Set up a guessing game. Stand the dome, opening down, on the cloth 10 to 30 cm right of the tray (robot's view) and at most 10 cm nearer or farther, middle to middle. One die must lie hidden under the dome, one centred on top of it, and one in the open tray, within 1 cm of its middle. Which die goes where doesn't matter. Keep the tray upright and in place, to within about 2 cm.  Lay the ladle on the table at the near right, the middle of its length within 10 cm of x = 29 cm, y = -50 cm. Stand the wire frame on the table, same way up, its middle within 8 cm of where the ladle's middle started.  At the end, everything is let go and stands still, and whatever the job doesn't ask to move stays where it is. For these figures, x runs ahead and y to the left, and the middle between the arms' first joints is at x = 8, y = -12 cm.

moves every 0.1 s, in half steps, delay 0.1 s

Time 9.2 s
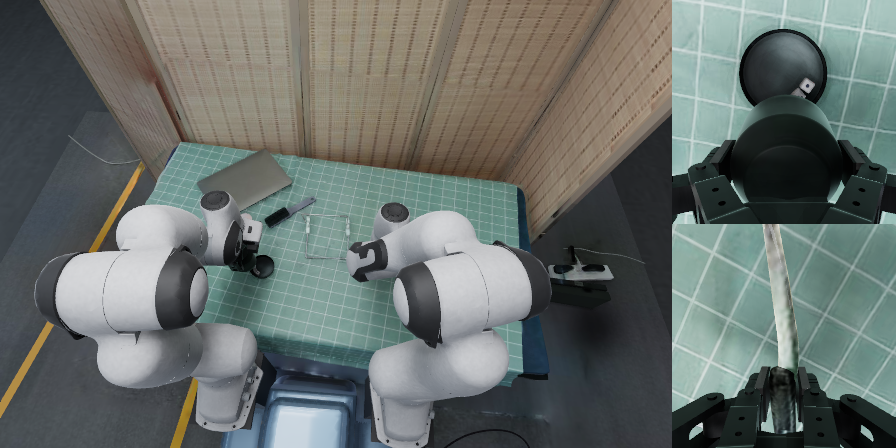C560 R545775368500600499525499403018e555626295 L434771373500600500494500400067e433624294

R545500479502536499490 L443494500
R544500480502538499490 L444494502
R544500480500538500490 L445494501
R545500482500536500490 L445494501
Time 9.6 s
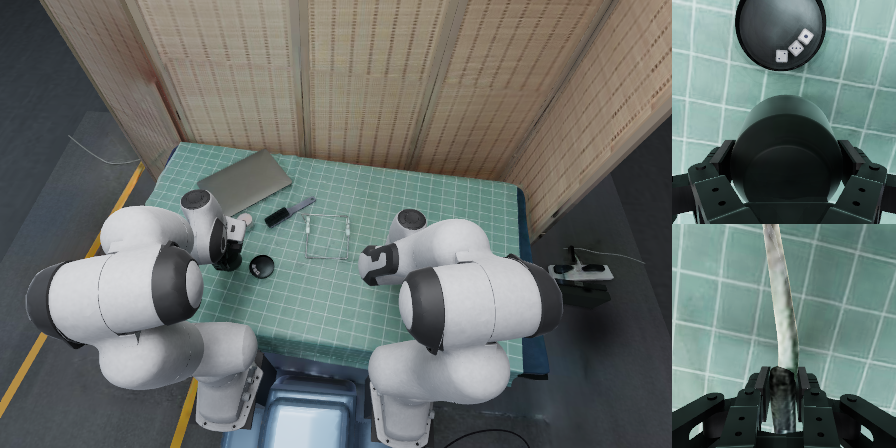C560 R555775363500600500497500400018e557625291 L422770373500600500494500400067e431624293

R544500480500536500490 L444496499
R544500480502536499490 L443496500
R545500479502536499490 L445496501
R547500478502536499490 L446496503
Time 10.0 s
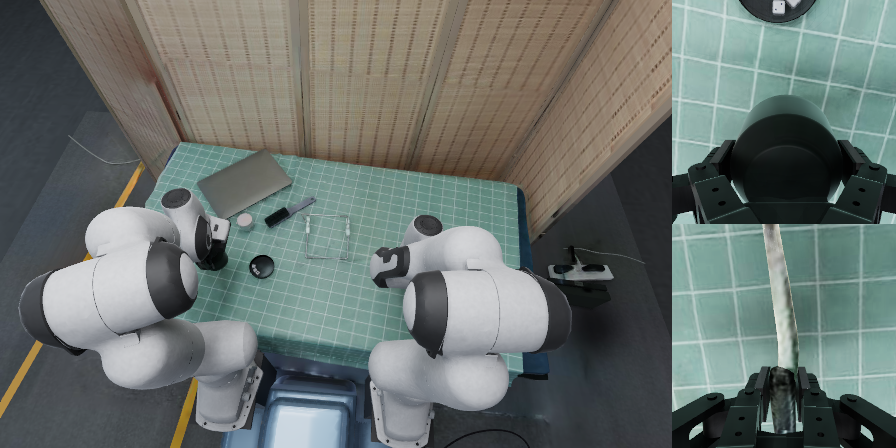C560 R564775359500600500469500405018e559624288 L411769372500600500494500400067e430624293

R550500479500538500490 L444496502
R552500478500538500490 L443498500
R555502476499536498490 L443498500
R551512476499530498490 L448498502
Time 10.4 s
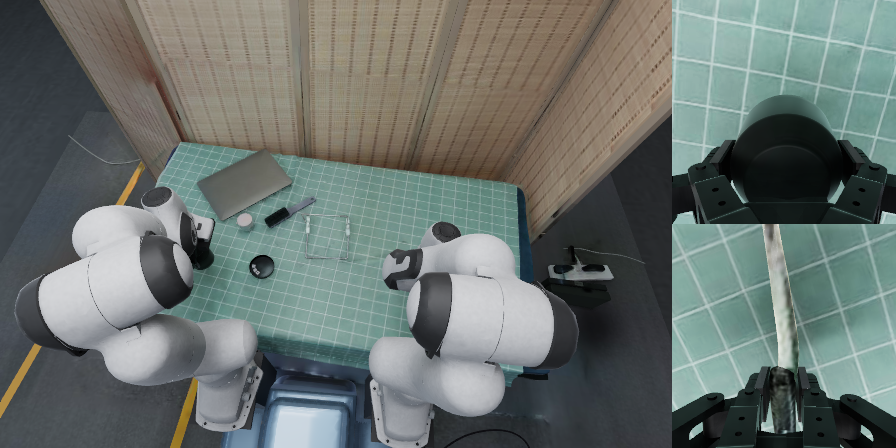C560 R574776355500600500444500417018e560624285 L400768373500600500494500400067e428624294

R539522480500522500490 L455498502
R530526488502516499490 L464498502
R516516496502508499490 L481500499
R506516499 L484500500
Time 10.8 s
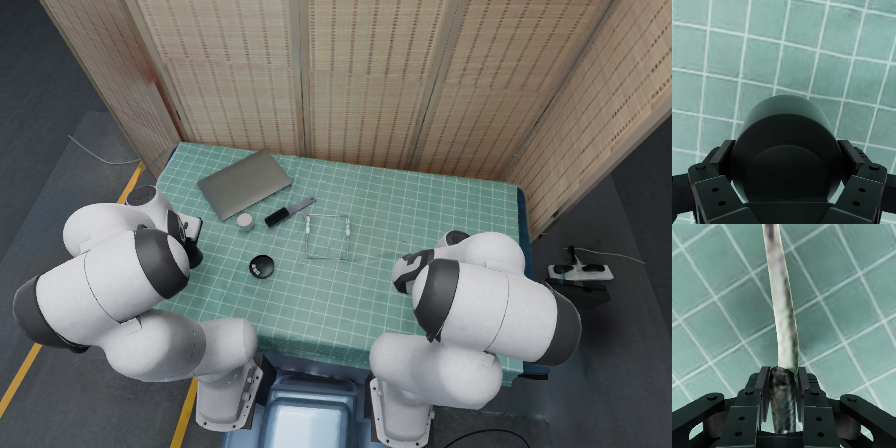C560 R582779351500600500432500427018e562625289 L392767373500600500494500400067e426625296

R500520500 L484500500
R502526499 L479500500
R503520501 L482500501
R504514502 L487500501
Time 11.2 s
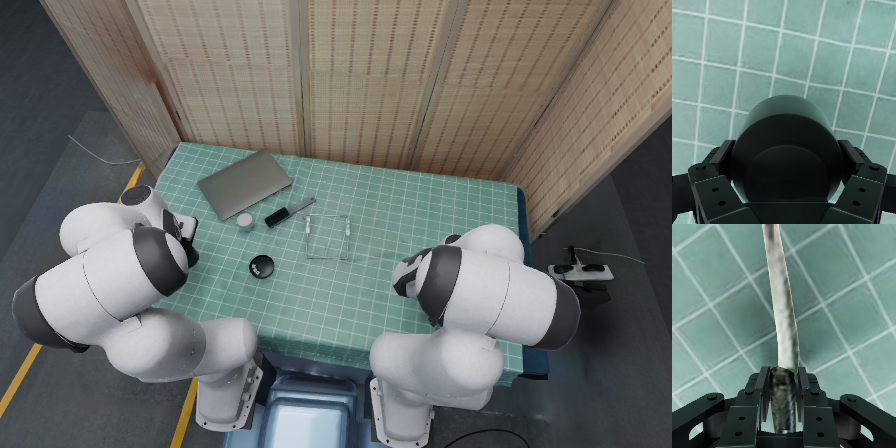C560 R583783351500600500431500427018e563626294 L389767373500600500494500400067e426625296

R503514501 L485500502
R502518499 L485500502
R503516501 L487502501
R501510502500500500527 L494502501
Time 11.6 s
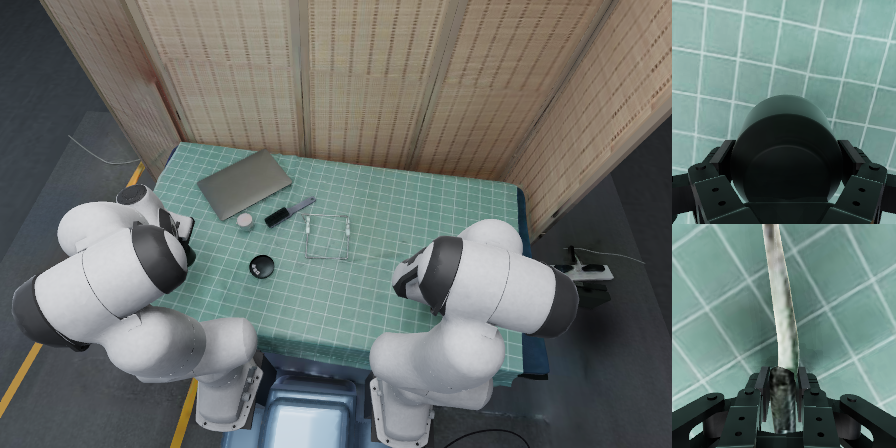C560 R583786350500600500431500427018e565626298 L387767373500600500494500400067e425625297

R501504502500500500527
R501502502500500500527
R500502500500500500519
R500502500500500500510
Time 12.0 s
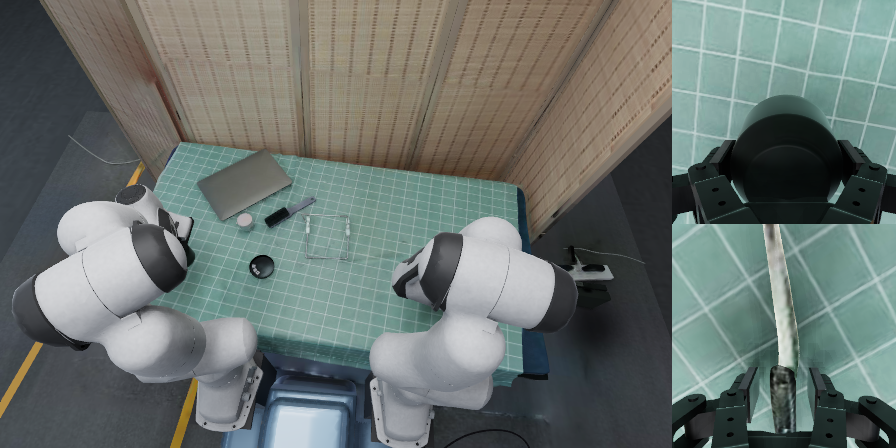C560 R583786351500600500431500427039e565627300 L386767373500600500494500400067e425625297

hold
hold
hold
hold
R494468506
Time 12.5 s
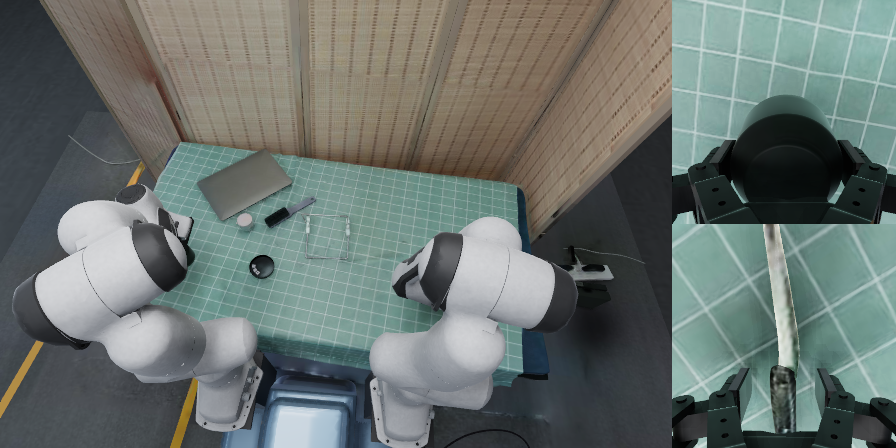C560 R583786350500600500431500427045e565627298 L386767373500600500494500400067e425625298

R488436511
R477414516498496501500
R468422513498492501500
R462444522497492499500
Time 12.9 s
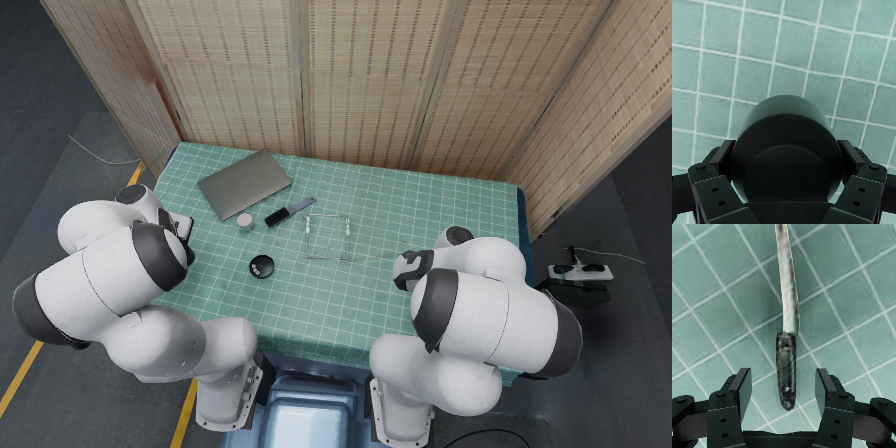C560 R580774353500600500433500426045e560624283 L386767373500600500494500400067e425625298

R459452528499492498500
R454462533500490500500
R452468532500488500500
R448480534498488501500
